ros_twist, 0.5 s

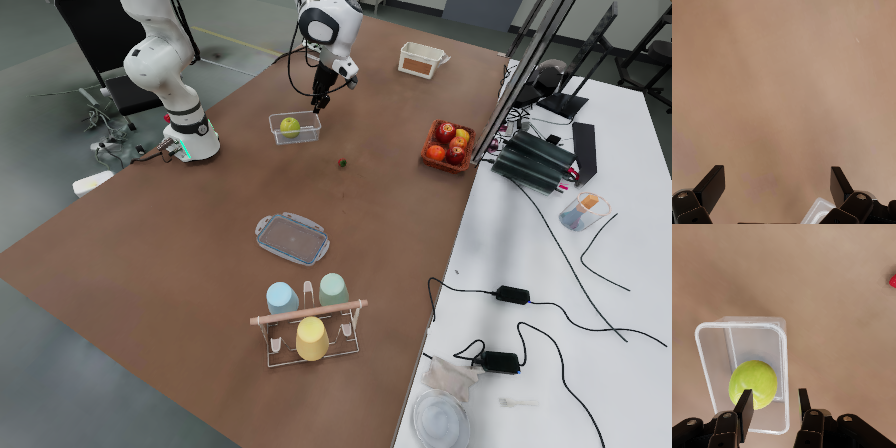R 353 -254 174, -31 -7 -95, 65 -75 -15, 41. L 275 84 289, 0 1 -100, 94 -33 -1, 88. Camera 835 -1111 772, -22 55 -81, 89 45 6

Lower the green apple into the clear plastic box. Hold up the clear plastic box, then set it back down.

finished: true
